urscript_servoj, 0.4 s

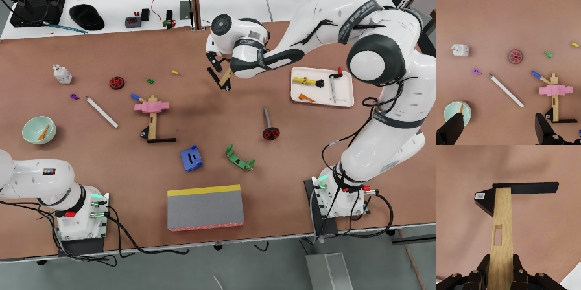R joints 20 20 24 -110 -42 128 -47, 528 -154 184, 37 -22 -90, 84 49 23, 31. L joints -2 -7 -4 -97 1 92 -2, 526 488 489, 6 0 -100, -6 -100 -1, 89. Camera -264 -18 1050, 42 -2 -91, -8 -100 -1
servoj([0.3575, 0.3526, 0.4104, -1.9227, -0.7402, 2.2362, -0.8156]) # right
rq_move(165) # right
servoj([-0.0310, -0.1308, -0.0714, -1.6900, 0.0138, 1.6133, -0.0375]) # left
rq_move(0) # left

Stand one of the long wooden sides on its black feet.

servoj([0.3437, 0.3731, 0.4144, -1.8491, -0.5284, 2.2014, -0.5743]) # right
rq_move(255) # right
